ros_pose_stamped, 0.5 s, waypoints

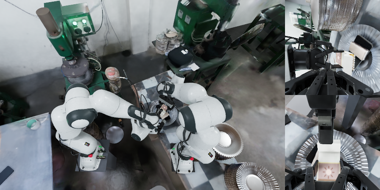R 323 -213 88, -33 22 -92, 57 82 0, 55. L 281 -184 159, 73 -53 -44, -36 26 -90, 0. Camera -193 -41 1245, 49 1 -87, 3 -100 1
right_pose: {position: {x: 0.3227, y: -0.2131, z: 0.0876}, orientation: {x: -0.293, y: -0.934, z: -0.059, w: 0.194}}
right_gripper: {position: 0.0553}
left_pose: {position: {x: 0.2813, y: -0.1842, z: 0.1592}, orientation: {x: -0.387, y: 0.757, z: -0.470, w: 0.240}}
left_gripper: {position: 0.0000}

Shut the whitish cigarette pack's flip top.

right_pose: {position: {x: 0.3238, y: -0.2114, z: 0.0871}, orientation: {x: -0.292, y: -0.934, z: -0.063, w: 0.197}}
right_gripper: {position: 0.0149}
left_pose: {position: {x: 0.2813, y: -0.1839, z: 0.1591}, orientation: {x: -0.387, y: 0.757, z: -0.470, w: 0.240}}
left_gripper: {position: 0.0001}
